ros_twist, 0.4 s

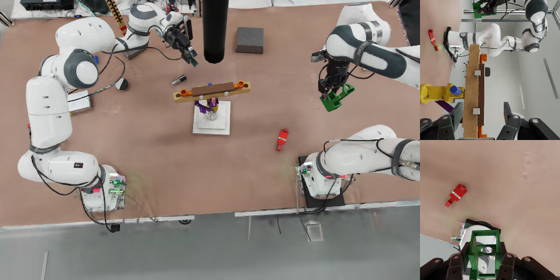R 259 -515 272, -48 -7 -87, 35 -93 -12, 43. L 435 41 321, -81 -59 1, 1 0 100, 60. Camera -177 11 1164, 29 -1 -96, -6 -100 0

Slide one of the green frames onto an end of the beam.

right_twist: {linear: {x: 0.049, y: 0.233, z: 0.052}, angular: {x: -0.02, y: -0.07, z: 1.08}}
right_gripper: {position: 0.003}
left_twist: {linear: {x: 0.000, y: 0.000, z: 0.000}, angular: {x: 0.00, y: 0.00, z: 0.00}}
left_gripper: {position: 0.060}
